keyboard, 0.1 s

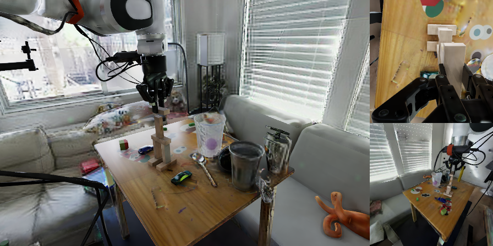R -92 207 623, 0 100 -2, 66 2 75, 25. Camera 416, -1 39 92, 100 4 0

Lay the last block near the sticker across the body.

> x25
